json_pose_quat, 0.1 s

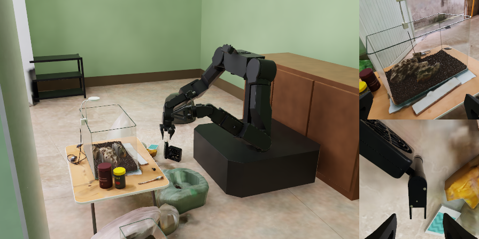R 331 -387 -128, 8 -4 -100, 99 -14 8, 48. L 470 185 249, 92 -37 -14, -39 -90 -21, 99. Camera 988 1687 800, -32 -88 -34, -94 34 0
{"right": {"position": [0.331, -0.387, -0.128], "rotation": [0.041, 0.756, 0.653, 0.017], "gripper": 0.048}, "left": {"position": [0.470, 0.185, 0.249], "rotation": [0.055, 0.721, -0.222, 0.654], "gripper": 0.099}}

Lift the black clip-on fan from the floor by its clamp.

{"right": {"position": [0.330, -0.387, -0.146], "rotation": [0.036, 0.758, 0.651, 0.013], "gripper": 0.047}, "left": {"position": [0.471, 0.186, 0.249]}}
